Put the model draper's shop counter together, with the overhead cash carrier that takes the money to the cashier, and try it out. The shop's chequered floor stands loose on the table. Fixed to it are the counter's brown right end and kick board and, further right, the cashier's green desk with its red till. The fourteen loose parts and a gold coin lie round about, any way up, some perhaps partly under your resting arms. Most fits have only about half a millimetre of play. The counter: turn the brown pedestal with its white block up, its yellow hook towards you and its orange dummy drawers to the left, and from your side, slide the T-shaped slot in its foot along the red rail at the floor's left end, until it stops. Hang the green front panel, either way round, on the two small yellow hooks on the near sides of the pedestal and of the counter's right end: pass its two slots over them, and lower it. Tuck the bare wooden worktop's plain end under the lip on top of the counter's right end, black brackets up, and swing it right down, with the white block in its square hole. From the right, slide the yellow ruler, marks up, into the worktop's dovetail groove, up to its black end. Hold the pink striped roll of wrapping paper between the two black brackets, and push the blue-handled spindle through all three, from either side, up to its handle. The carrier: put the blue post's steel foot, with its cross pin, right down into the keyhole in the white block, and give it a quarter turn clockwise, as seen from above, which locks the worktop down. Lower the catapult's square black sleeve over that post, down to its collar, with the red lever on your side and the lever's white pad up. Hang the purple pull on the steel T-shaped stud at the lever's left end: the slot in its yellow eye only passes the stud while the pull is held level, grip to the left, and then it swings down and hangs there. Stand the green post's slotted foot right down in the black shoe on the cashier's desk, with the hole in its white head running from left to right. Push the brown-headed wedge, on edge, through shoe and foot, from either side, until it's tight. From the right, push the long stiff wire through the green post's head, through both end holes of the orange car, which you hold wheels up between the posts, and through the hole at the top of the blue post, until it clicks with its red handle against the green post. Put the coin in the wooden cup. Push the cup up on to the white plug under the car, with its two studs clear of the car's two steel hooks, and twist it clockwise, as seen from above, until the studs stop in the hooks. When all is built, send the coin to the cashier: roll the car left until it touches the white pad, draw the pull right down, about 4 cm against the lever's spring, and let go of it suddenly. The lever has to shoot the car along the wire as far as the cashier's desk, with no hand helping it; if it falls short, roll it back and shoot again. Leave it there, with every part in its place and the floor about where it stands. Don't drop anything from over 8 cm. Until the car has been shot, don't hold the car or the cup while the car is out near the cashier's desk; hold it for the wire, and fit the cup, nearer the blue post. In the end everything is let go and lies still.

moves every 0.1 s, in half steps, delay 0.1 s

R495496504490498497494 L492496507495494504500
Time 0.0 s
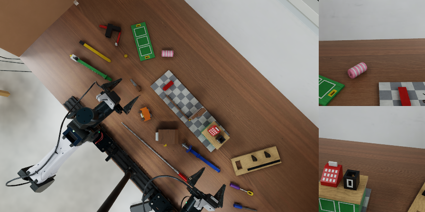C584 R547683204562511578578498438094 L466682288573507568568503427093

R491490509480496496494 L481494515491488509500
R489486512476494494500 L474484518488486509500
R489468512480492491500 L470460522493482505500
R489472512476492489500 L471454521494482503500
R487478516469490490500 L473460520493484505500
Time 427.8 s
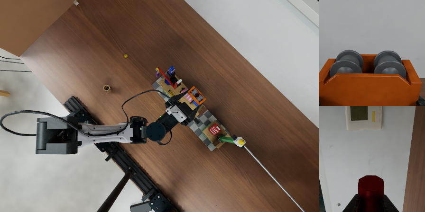C584 R630659163571526565479597484016 L526662277574499568568500426061

R499506511
R499506511499498502490
R498506512
R499506511499498502490
R498508512
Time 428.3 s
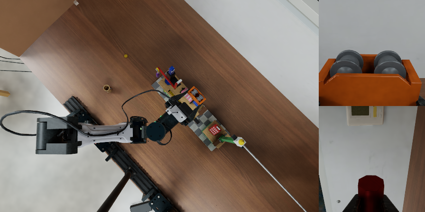C584 R630659166570526567480597484016 L526662277574499568568500426061

R498506512499498502490
R499506511
R499506506
R500506500
R498506499
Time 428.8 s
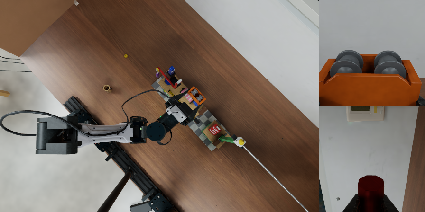C584 R630659168569526568480597483016 L526662277574499568568500426061

R499506497
R499506497
R499506497
R499506497
R499506497
R499506497
R500506500
R500506500
R498506499
R498504499
R498504499
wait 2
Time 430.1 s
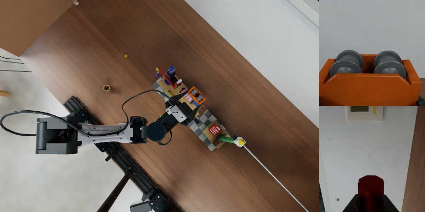C584 R630659168569526568480596483016 L526662277574499568568500426061

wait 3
R486502513500502500490
R475502525500504500490
R463500539
R461496543
R459498542502504501490
R462502541501506503490
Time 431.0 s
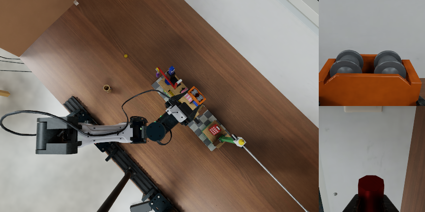C584 R623660174569527567480596482016 L526662277574499568568500426061

R462502541502506501490
R463502539502506501490
R464504537502508501490
R464504537503508504490
R464506537503508504490
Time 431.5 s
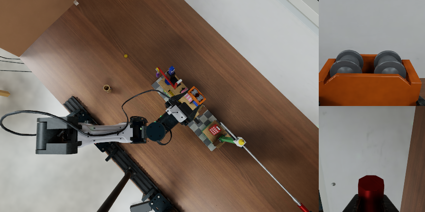C584 R612660185569527567479596482016 L526662277574499568568500426061

R464504537502508501490
R467506537502508501490
R472504530504508502490
R481506522503508504490
R487504516502506501490
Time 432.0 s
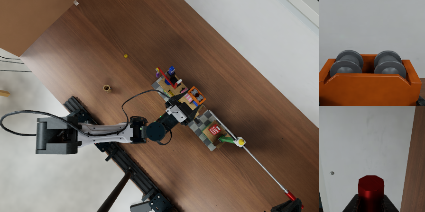C584 R604660194570527566479596482016 L526662277574499568568500426061

R488504514
R489504512502502501490
R491504513
R493504512
R491504513
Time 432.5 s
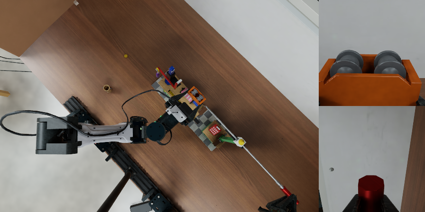C584 R601660196570527566480596482016 L526662277574499568568500426061

R492504511502500501490
R495504509
R499504506
R500506504
R500506504
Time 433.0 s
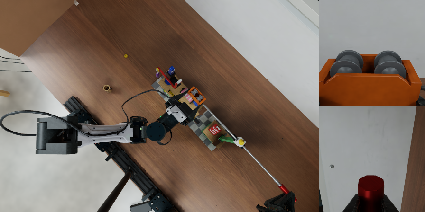C584 R599659198570527566480596482016 L526662277574499568568500426061

R501506503
R501506503
R501504503
hold
hold
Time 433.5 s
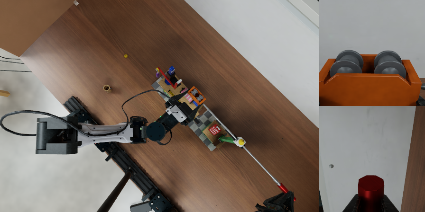C584 R599660198570527566480596482016 L526662277574499568568500426061

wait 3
R502502496 L499502497
R503502495 L497502494
R503502495 L497502494
R503502495 L497504494
R500504500 L497504494
R499504506 L498504495
R497506510499502502490 L498504495
R496506512 L498504495
R495504509 L497504496
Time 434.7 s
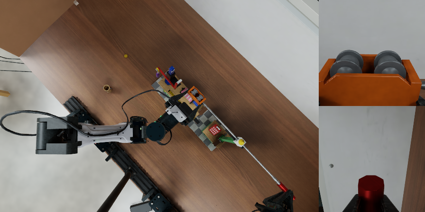C584 R599660200570527566479596483016 L526662277573499568568500427061

R493504508 L497504496
R491502509 L498504495
R490500510 L498504495
R493498505 L499498497
R495498502 L498492499499502497490
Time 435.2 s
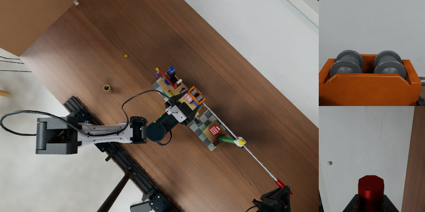C584 R597661202569527567478596483016 L525662277573499568568500427061

L499486502
R498500499496504498490 L499480502500502496490
R497500501 L501474503499502493490
L500470504499502493490
R498502499 L500464504500502491490
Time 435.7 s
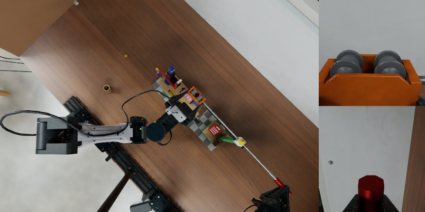C584 R596660203570527566479596483016 L525662277573499568568500427061

R498504499 L502458505499504488490
R498504499497504501490 L502452505499504488490
R494502503 L503454504499504488490
R493502505 L503456504499504488490
R490502506497506501490 L504458502499504490490
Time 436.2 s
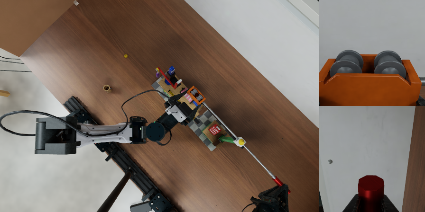C584 R595660204570527566478596483016 L525661277573499568568500427061

R490504506497506501490 L504460502499504490490
R490504506498506499490 L503458504499504490490
R493502505498506499490 L503458504499504490490
R497502501496506498490 L502464501499504490490
R496502503495504497490 L504474497498504492490
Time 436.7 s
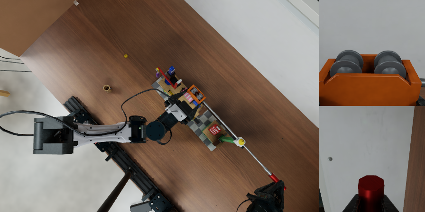C584 R592661206571528565476596485016 L525660278573500568568499427061

R494498506494502494490 L505480496498504495490
R491494509494502494490 L503484495498504495490
R488494514494500494490 L502486496
R485492515495498493490 L502488496499502497490
R485492515495498493490 L502490496
